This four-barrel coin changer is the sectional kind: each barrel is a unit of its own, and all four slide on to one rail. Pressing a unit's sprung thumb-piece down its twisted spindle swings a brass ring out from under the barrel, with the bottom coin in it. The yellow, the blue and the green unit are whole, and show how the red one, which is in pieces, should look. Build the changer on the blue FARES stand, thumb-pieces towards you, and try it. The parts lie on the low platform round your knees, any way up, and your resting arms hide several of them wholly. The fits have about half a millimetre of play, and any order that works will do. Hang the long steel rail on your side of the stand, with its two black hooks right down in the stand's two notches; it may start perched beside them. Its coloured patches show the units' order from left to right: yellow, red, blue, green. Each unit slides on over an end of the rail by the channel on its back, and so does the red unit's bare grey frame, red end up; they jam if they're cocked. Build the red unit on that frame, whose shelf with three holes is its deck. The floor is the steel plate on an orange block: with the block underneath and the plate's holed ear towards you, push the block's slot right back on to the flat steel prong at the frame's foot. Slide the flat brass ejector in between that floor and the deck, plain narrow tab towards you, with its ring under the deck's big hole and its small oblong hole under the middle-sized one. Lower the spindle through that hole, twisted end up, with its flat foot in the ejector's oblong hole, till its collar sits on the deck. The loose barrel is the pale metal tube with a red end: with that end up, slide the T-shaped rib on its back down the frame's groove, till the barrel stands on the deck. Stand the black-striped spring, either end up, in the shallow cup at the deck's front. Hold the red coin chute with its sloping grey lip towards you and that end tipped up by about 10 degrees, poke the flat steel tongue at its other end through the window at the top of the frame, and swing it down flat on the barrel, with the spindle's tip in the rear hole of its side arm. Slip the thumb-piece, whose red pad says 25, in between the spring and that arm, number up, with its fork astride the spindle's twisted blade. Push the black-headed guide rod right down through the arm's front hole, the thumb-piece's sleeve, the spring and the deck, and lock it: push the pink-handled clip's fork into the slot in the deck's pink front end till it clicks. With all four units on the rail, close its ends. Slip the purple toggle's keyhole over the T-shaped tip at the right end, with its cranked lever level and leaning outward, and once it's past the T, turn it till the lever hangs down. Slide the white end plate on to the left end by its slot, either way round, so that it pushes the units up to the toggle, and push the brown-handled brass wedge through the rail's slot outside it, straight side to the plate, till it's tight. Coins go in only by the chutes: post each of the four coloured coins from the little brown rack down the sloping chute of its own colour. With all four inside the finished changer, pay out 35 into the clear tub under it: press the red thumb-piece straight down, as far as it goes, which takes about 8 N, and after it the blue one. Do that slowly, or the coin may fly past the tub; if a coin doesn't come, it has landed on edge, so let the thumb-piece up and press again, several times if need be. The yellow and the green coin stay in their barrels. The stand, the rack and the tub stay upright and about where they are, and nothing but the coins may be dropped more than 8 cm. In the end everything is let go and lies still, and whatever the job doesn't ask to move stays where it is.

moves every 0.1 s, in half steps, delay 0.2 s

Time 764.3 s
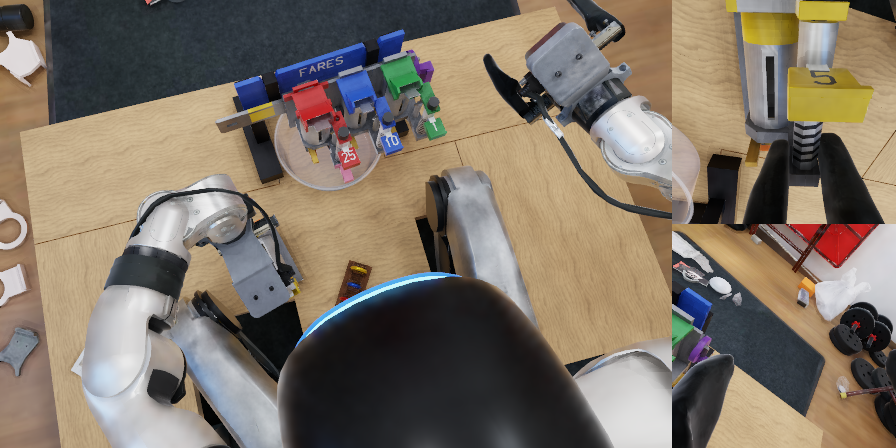C577 R549618331458527587568447550085e589577263 L468672283499600499412499452017e456613246

L500494506503496493490
L500494506503496493490
L500494506503496493490
L499494508503494493490
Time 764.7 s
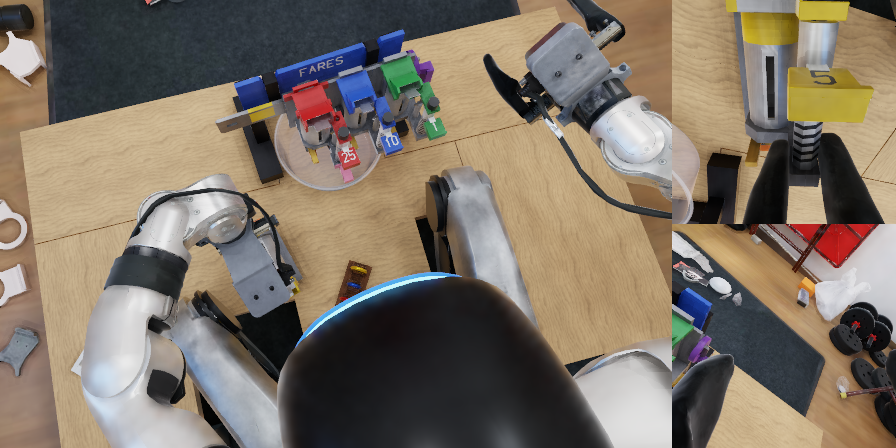C577 R549618331458527587568447550085e589577263 L468672283499600499412499452017e456613245

L499494508504494495490
L499492508504494495490
L499492508504494495490
L500494506503496493490
